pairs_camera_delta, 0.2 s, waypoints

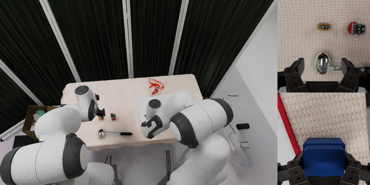R 89 245 1193, 0 56 83, -9 83 -56, 58. L -278 168 1100, 2 55 83, 99 -11 6, 62. Camera 1156, 0 -56 -83

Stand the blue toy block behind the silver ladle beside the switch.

R: position x=+1 y=+0 z=-2 rotation rx=+0.0 ry=+0.0 rz=-0.1 grip=-40 | L: position x=-1 y=+10 z=-7 rotation rx=-0.7 ry=-0.1 rz=+1.1 grip=-1
